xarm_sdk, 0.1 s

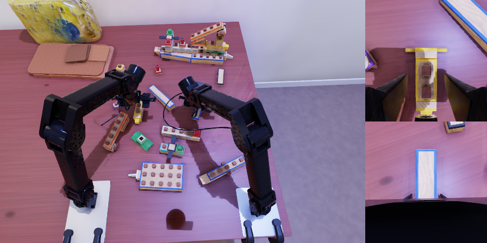R 429 -99 14, 48 -15 -86, -29 -96 1, 48. L 389 171 54, 26 0 -97, -3 -100 0, 49. Camera -110 -43 851, 47 2 -88, 4 -100 0
right.set_servo_cartesian([429.4, -99.4, 13.6, 179.5, -30.1, -16.3])
right.set_gripper_position(465)
left.set_servo_cartesian([388.5, 170.7, 54.4, -179.7, -14.9, -1.7])
left.set_gripper_position(476)

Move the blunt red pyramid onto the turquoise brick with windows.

right.set_servo_cartesian([427.9, -98.8, 15.2, 179.5, -30.1, -16.3])
right.set_gripper_position(475)
left.set_servo_cartesian([388.8, 170.5, 54.5, -179.7, -14.9, -1.7])
